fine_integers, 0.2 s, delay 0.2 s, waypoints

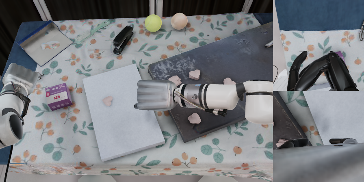R 365 28 70, 14 2 -99, 0 100 2, 45, tips -14 92 126, -24 130 141, -27 82 85, -45 82 84, -55 84 61. L 371 417 105, -13 11 -99, 99 -2 -13, 54, tips 32 86 125, 48 131 135, 39 81 78, 58 80 75, 65 81 52. Camera 21 16 740, 50 8 -86, 4 -100 -7
36537,2800,6975,-21,30028,337,4461,-1400,9218,12610,-2433,12984,14062,-2666,8161,8513,-4523,8219,8416,-5497,8366,6148,37052,41701,10492,-21283,-20701,249,5378,3160,8631,12482,4821,13089,13479,3894,8117,7792,5835,7985,7528,6468,8092,5250

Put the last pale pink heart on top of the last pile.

38292,8876,6975,-141,30037,359,4436,-1390,9250,12570,-2434,12933,14054,-2661,8163,8502,-4519,8217,8407,-5502,8364,6158,37071,41768,10397,-21359,-20665,336,5548,3128,8708,12402,4822,12992,13468,3894,8117,7792,5835,7985,7528,6470,8092,5253
